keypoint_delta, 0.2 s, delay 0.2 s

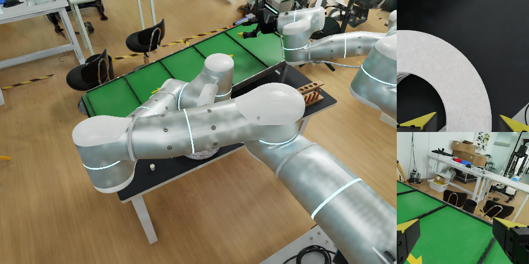R 217 692 1293, -86 34 37, 33 -17 93, 85. L 66 886 748, 0 100 0, 96 0 -27, 61. Camera 958, -1 76 65, 100 1 0

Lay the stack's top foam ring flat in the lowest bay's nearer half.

L501506499495501501504501499
